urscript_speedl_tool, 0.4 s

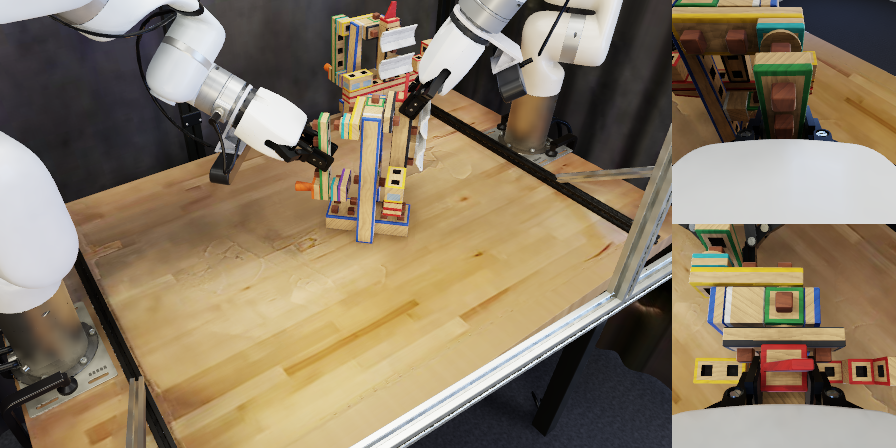R 128 444 854, -50 86 7, 16 1 99, 31. L -15 520 811, 86 49 -15, -17 0 -99, 31. Camera 700, 0 64 77, 100 0 0

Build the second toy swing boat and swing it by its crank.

speedl(in_tool([0.000, 0.000, 0.000, 0.00, 0.00, 0.00]), a=5) # right
rq_move(255) # right
speedl(in_tool([0.008, -0.001, 0.006, 0.01, 0.06, 0.04]), a=5) # left
rq_move(255) # left
